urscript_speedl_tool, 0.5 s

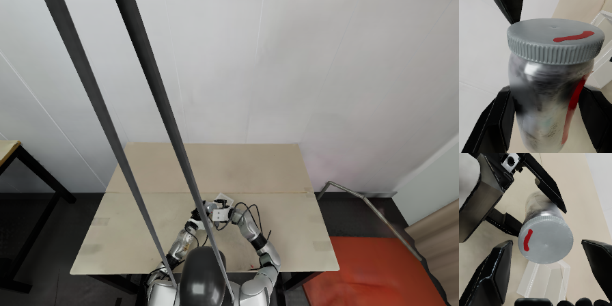R -39 896 443, -73 50 47, 9 -61 79, 66. L -81 927 472, 46 7 89, 43 86 -29, 52. Camera 1030, 3 75 66, 100 -3 0

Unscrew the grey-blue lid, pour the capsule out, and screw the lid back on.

speedl(in_tool([0.000, 0.000, -0.001, 0.00, 0.00, 0.00]), a=5) # right
rq_move(60) # right
speedl(in_tool([0.000, 0.000, 0.000, 0.00, 0.00, 0.00]), a=5) # left
rq_move(222) # left
